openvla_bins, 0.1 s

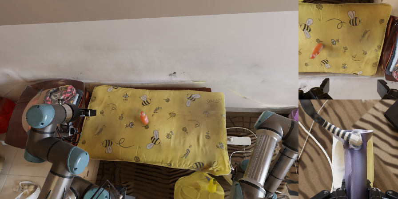R 622 547 1404, 14 52 85, -74 62 -26, 34. L -299 56 917, 16 1 99, -99 -3 16, 87. Camera 1687, -13 -47 -87

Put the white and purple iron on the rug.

127 129 128 128 129 129 1 128 128 128 128 128 128 255
